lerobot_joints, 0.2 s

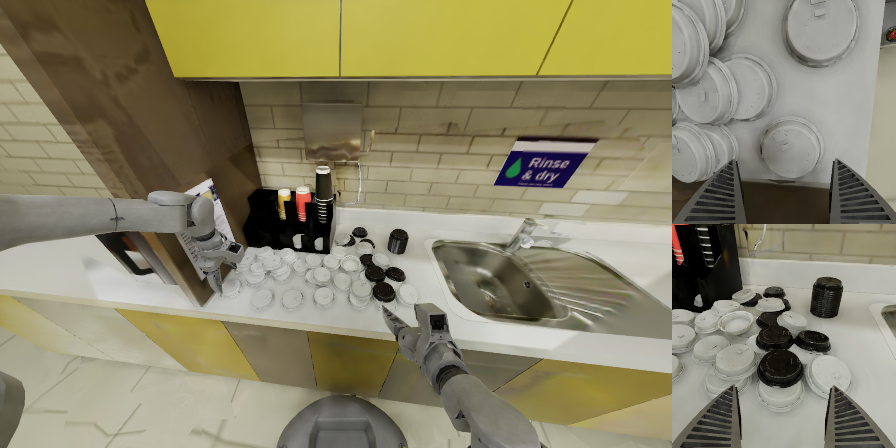R joints -110 -4 -12 -156 -5 -38 -7, 377 -166 107, 85 4 -53, 5 -100 0, 88. L joints -49 72 124 -101 0 24 -59, 526 430 65, 13 12 -98, -99 13 -12, 91. Base. Camera 58 25 647, 81 0 -58, 0 -100 0
{"right_j1.pos": -109.7, "right_j2.pos": -3.5, "right_j3.pos": -12.3, "right_j4.pos": -155.9, "right_j5.pos": -5.3, "right_j6.pos": -38.2, "right_j7.pos": -7.1, "right_grip.pos": 73, "left_j1.pos": -49.2, "left_j2.pos": 71.7, "left_j3.pos": 123.6, "left_j4.pos": -101.4, "left_j5.pos": -0.1, "left_j6.pos": 24.2, "left_j7.pos": -59.2, "left_grip.pos": 76, "forward.pos": 0.0, "left.pos": 0.0, "turn_left.pos": 0.0}

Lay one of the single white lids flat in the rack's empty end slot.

{"right_j1.pos": -109.7, "right_j2.pos": -3.5, "right_j3.pos": -12.3, "right_j4.pos": -155.9, "right_j5.pos": -5.3, "right_j6.pos": -38.2, "right_j7.pos": -7.1, "right_grip.pos": 74, "left_j1.pos": -48.8, "left_j2.pos": 71.6, "left_j3.pos": 123.7, "left_j4.pos": -101.2, "left_j5.pos": -0.1, "left_j6.pos": 24.1, "left_j7.pos": -58.7, "left_grip.pos": 78, "forward.pos": 0.0, "left.pos": 0.0, "turn_left.pos": 0.0}
